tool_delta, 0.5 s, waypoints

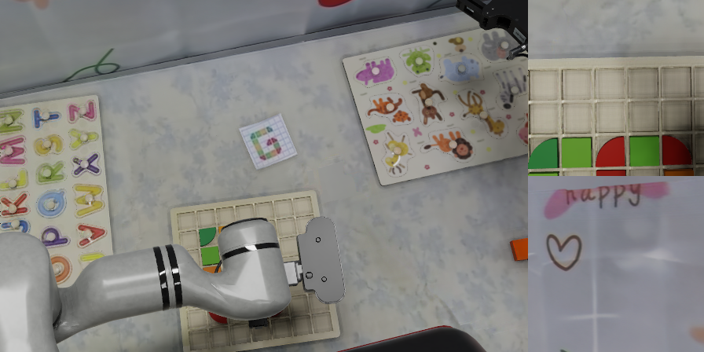R 283 737 475, -46 24 85, 88 2 47, 64. L -13 940 93, 0 100 -1, 12 -1 -99, 31. Camera 976, 0 96 28, 100 0 0

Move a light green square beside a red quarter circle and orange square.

L500397504502500498499
